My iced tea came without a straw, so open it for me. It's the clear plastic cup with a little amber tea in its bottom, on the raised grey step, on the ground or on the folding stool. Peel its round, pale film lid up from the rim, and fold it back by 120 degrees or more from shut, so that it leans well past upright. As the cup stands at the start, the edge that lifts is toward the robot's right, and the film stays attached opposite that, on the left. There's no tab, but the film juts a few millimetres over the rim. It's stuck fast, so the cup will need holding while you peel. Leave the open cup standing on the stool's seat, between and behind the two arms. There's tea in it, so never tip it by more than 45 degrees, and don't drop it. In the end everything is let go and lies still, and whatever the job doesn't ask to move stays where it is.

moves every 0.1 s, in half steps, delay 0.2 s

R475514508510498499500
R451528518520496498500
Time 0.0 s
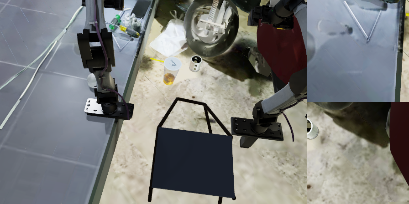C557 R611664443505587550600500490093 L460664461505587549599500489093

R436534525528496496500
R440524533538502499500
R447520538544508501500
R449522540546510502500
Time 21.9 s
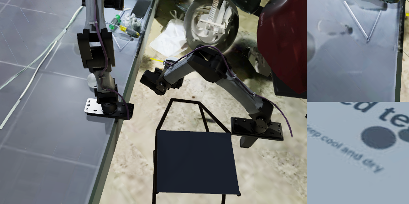C557 R533757461535539585593497464092 L460664461505587549599500489093

R509498509508502497493
R509496509508502497493
R507494509508502499486
R507492509508502499486
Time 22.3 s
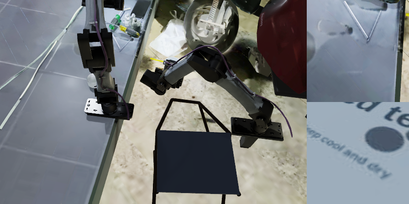C557 R534758461535538586593496464088 L460664461505587549599500489093

R507494509508502499486
R506496506506502500486
R504498504504500500486
R502498502502500500486
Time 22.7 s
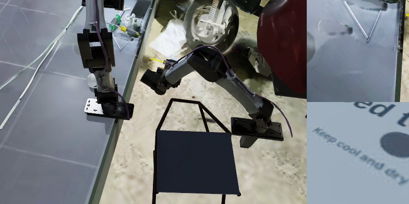C557 R534758462535536586593497463071 L460664461505587549599500489093

R500498500500500500493
R500498500500500500493
R500498500500500500493
hold
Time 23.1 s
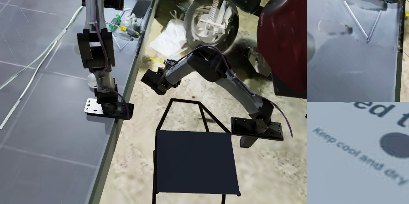C557 R535758462535535587593497463069 L460664461505587549599500489093

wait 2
R498468498
R496438496500496500490
R496422496
R487392493500490504490
R471370494503486508490
R467370493503484510490
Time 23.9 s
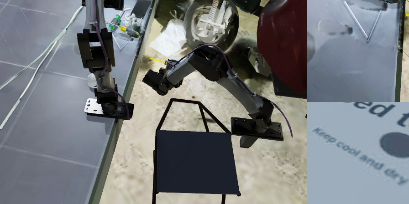C557 R537756461536535587593494464069 L460664461505587549599500489093

R459374485503476510490
R456382477501470510490
R450392472499466510490
R437386469501460514490
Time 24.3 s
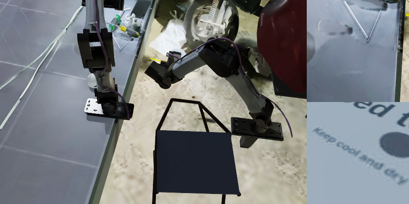C557 R537741461532534589595492469069 L460664461505587549599500489093

R433382465501458518490
R435384465501458516490
R431382461501456518490
R430382457501452518490
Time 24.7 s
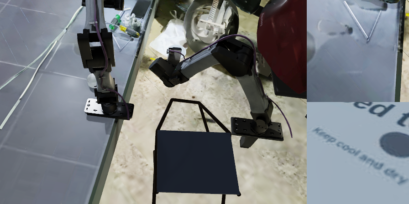C557 R534730456518535592598489485069 L460664461505587549599500489093

R436390457501454516490
R436388453501452518490 L518500499504512504500
R434386449501452518490 L538502499507522508500
R438394449501454518490 L546502498509528507500
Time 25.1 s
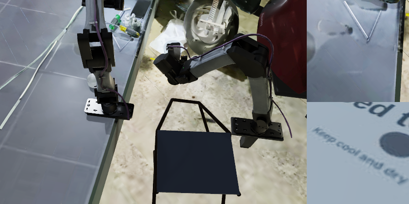C557 R529718451502537593599489502069 L460664461505587549599500489093

R435392443502452520490 L550500498513532511500
R437394437500448520490 L550496500517536513500
R443402440499452518490 L544496501517532513500
R443400434500450520490 L544496503519534513500
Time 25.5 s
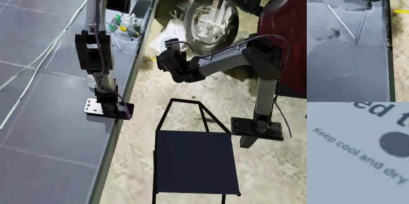C557 R525708444485538591597489520069 L468665460511586550597502475093

R444400426499446518490 L548496502519536515500
R450414432499452516490 L540496503517530513500
R450414422499448516490 L544496499519532513500
R451418414497444514490 L548496496523534512500
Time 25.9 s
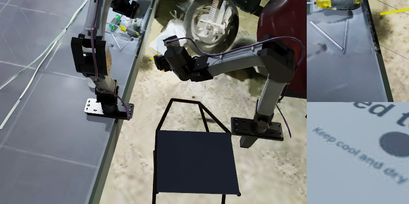C557 R520699437467538587592492538069 L476665459517584552590508458093

R458430423497452512490 L540496495521530510500
R459428415497448512490 L544492495523532512500
R461428407497444512490 L550492494525536512500
R465436418497452514490 L542496497521530510500
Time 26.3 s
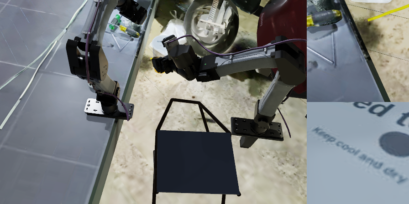C557 R515693429452539579583493555069 L484666457523581554581514444093

R467436408497448516490 L544496493521530510500
R466440398497442516490 L547494490525534510500
R469442382497434514490 L563496479529542510500
R468438372497430516490 L564494475531544510500
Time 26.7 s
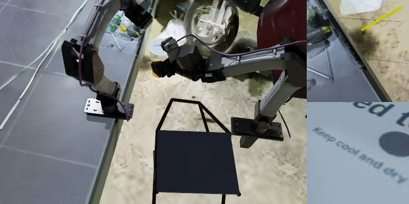C557 R513690420439540568572493569069 L492667454529579554570521432093

R472438400497446518490 L541490487525530506500
R476442400497446518490 L539488489526530504500
R479448391495442518490 L545492484528532504500
R484448405495450518490 L539494485522528504500
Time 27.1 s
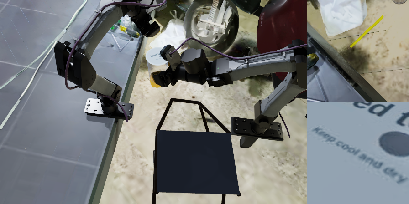C557 R510689408425542551554494584069 L501668449539575554552530420093

R486440395496446520490 L542490479524530504500
R489436389496442520490 L544488476528532502500
R492438400496450520490 L537492481524526502500
R495438392496446520490 L536492475526528500500
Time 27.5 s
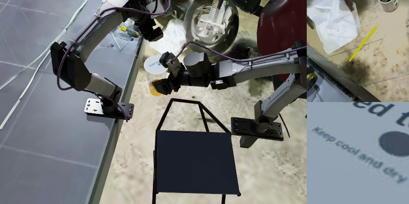C557 R509690398418544537538495592069 L508668444546572552538537415093

R499440386496442520490 L542490473528532500500
R500442400496448520490 L536492477524528500500
R504440393496444520490 L538490473526528498500
R509438385494442521490 L540488469530532496500
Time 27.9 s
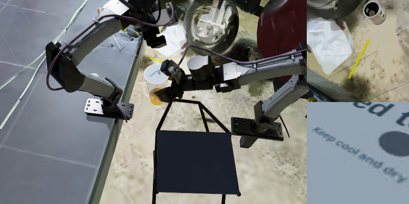C557 R510690387413544520521496598069 L514669438554569549522544413093

R508440397494448521490 L534492471526526496500
R515438390494444521490 L534488467528528494500
R521440386494440521490 L537486463530530494500
R520440398494448521490 L532488471524526494500
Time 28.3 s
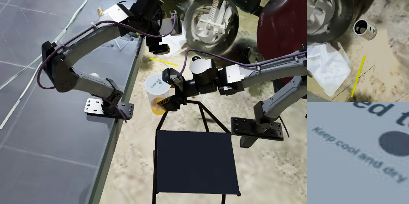C557 R510690377410544503503498600069 L519670431562565544507551415093

R526442392493444519490 L530488468526526494500
R529442387493440519490 L533490459527530492500
R528444401493448519490 L527492464523526492500
R536446395491444519490 L527488460525528490500
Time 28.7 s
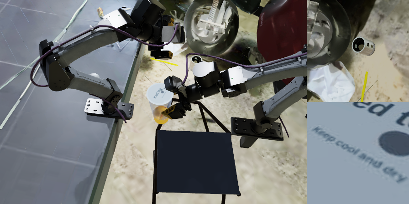C557 R512690367411544487485499599069 L524671424569561539494559419093

R541450388491440519490 L529486456527530488500
R536448403491446519490 L525488464523524488500
R544450398489442519490 L523488458525526486500
R552452396489438519490 L524486452527530484500
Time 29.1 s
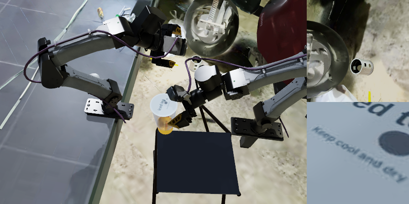C557 R516691357416545470466500594069 L528672415576557531481565427093

R547450408489446519490 L521488460523524486500
R549454406489444519490 L519486456523526484500
R553460406489444519490 L518486448525530482500
R553478410489446519490 L517490430528538480500
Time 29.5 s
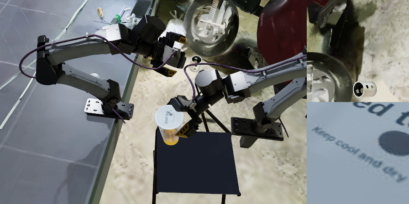C557 R520692348423545454450502586068 L530673407582552522472572436093

R550492418489448519490 L514488425528540478500
R535496437488460523490 L511484431526536476500
R518488448488468525490 L509482441524530476500
R508482455488474527490 L506482453520524478500
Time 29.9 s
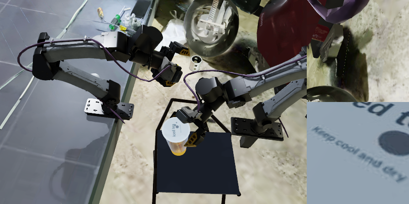C557 R526699340433547443437504577068 L531675394588546508463579452093

R503464458488476527490 L508480475515512481500
R507472461488478521490 L507482481513510481500
R509478463489478517490 L505482484511508483500
R511482465489480515490 L502486480509510483500
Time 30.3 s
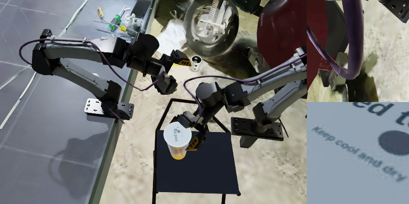C557 R527703339433543440434502575068 L531675386591541497461585464093

R513486465491480513490 L503484482509508483500
R513490467491480509490 L503486486507506485500
R515494467491480507490 L503484486507506485500
R518498469492482505490 L503484488507506485500
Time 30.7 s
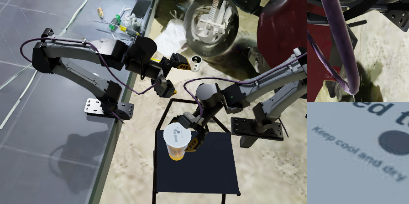C557 R526703338432540439433500574068 L531675382592538493461587469093

R520500470492482505490 L503486488507506485500
R520500470492482503490 L504486494505502488500
R520500470494482500490 L506486498503500488500
R522500470494482500490 L506484502501498488500
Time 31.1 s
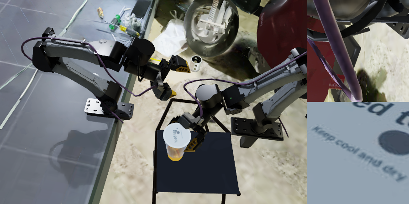C557 R525703338431538438433498574068 L530675380593536489462589473093

R522500472494482498490 L506484504501498488500
R522500472494484498490 L504484504501498490500
R522498472494484498490 L504484504501498490500
R520498472494484498490 L504488504501498492500
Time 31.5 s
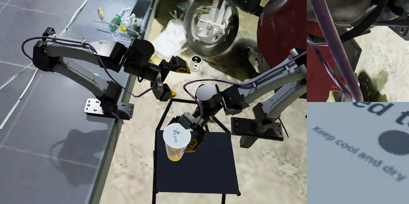C557 R525703338431537438432498574068 L530675379593535489463589474093

R518500476494486496490 L504492502500498494500
R515500483494488496490 L502496502
R509500489496494498490
R506500496
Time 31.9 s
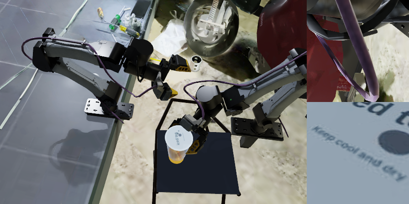C557 R527703335434536434429499570068 L531673379594532490467591474093

hold
hold
hold
hold
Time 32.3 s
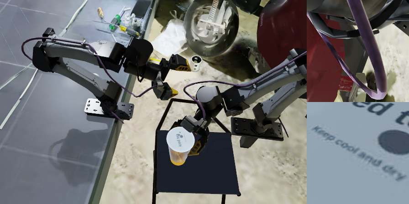C557 R528703334436535432427500568068 L531673380594531490467591474093

R498500502500502498526 L479502484504512496500
R498500502500502498526 L459502469509522489500
R498498502500502500516 L444506454511532485500
R494490500 L440504451513536483500
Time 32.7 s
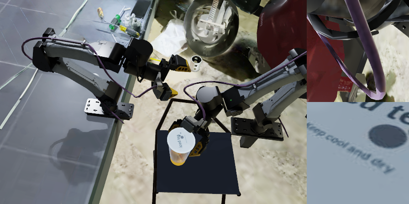C557 R528704334437536432427501568084 L530673378595530488468591476093

R512478521498500506500 L450512448515534485500
R531468542495498508500 L460522445517532491500
R538464543495496510500 L473520458513524493500
R542454555493492517500 L481514457513520489500
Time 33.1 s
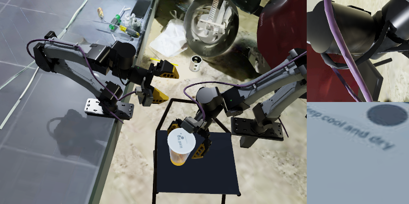C557 R530705334438537431427503568093 L520672370594519470476596485093

R546454553491486519500 L484512451513522485500
R539468541493486515500 L489506459509518487500
R537470533489482519500 L491498461507516485500
R532472528486478521500 L493492462505514484500
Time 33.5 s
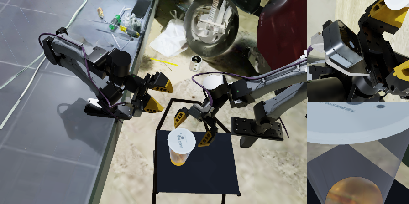C557 R535700344436531430427504568093 L516677361588519457478597496093

R529472534486480523500 L492496454505518484500
R518466521492484525500 L498498470503512488500
R513466513494484527500 L502496476503508490500
R511472515494484525500 L500496474503510492500
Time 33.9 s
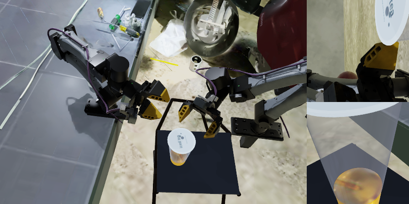C557 R540698350439523424423508564093 L514677355585514449484599501093

R508476521494488523500 L498500470505510492500
R508478519494490523500 L498504474506510494500
R509476515496490522500 L498504476504510494500
R507476517496492520500 L498502480504508496500
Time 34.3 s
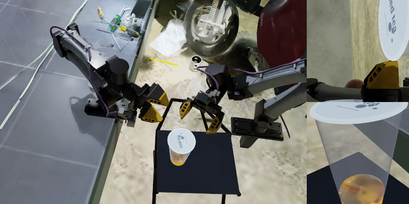C557 R541697352443515420419508559093 L514677351583511445489599503093

R506474520495492518500 L496504476504510496500
R505478518497494516500 L496504474504510496500
R505482512499496514500 L498504480502508498500
R503486508501498512500 L499502486
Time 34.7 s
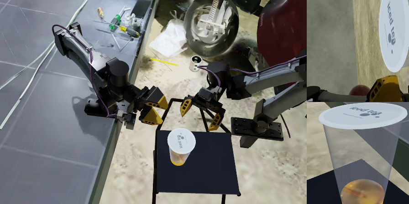C557 R542695354445509417417505556093 L514677349581510443492600505093

R501490508501500510500 L499500492
R499492508501500508500 L499502492
R499492508503502508500 L497504492
R499492508502502506500 L499504492
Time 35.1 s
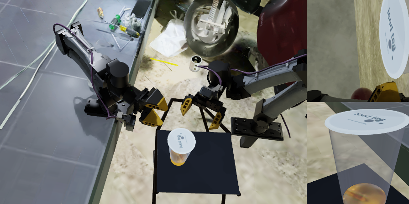C557 R543694354446506416416504554093 L514677348581509442493600506093

R498494504 L500504494
R500494502 L500504494
R500494500 L498502494
R500496500 L498500496
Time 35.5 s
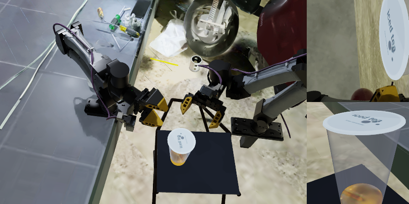C557 R542694355446506416416503554093 L514678347581509441493600506093

R500496500
R500496500
R500496500
hold
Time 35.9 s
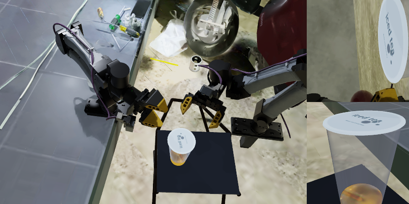C557 R542694355446506416416502554093 L514678347580509441493600506093

hold
hold
hold
R485520485498494502500
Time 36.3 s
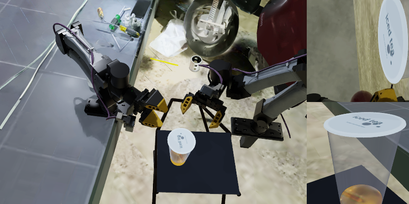C557 R543693355446506416416502554093 L514678347580509441493600506093

R469540468498488502500
R469544468496490498500
R467546460496490498500
R461540459496490506500
R465536465496492502500
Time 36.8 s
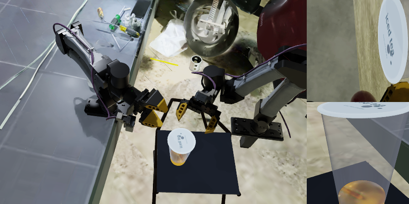C557 R539699352451505413413502549093 L514678347580509441493600506093

R461526463496492502500
R459506459499492510500
R463506465499494508500
R469510464496496500500
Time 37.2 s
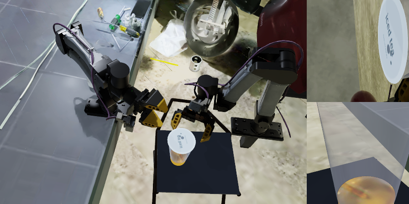C557 R536705345457503410410502543093 L514678347580509441493600506093

R473506466496496498500
R471506462496496498500
R476508474
R478510478498500494500
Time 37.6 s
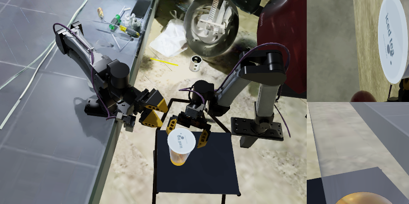C557 R533706340463501407407499537093 L514678347580509441493600506093

R478510480498500494500
R478512478497498492500
R480516477497500490500
R480518479497500490500
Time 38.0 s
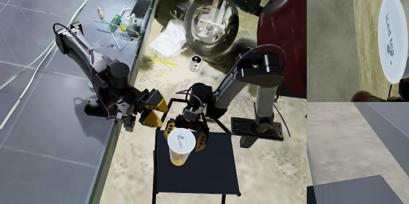C557 R531705336466500406406497534093 L514678347580509441493600506093

R480516477497500490500
R480516479497500492500
R483514485497502492500
R485514491497504492500
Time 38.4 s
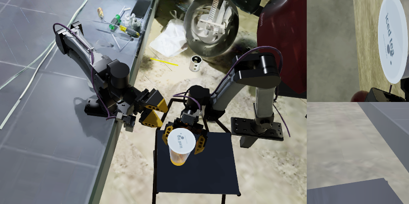C557 R530706334468500405405497532093 L514678347580509441493600506093

R487514493497504492460
R487514493497504492460
R487514493497504490460
R490514495497502490460
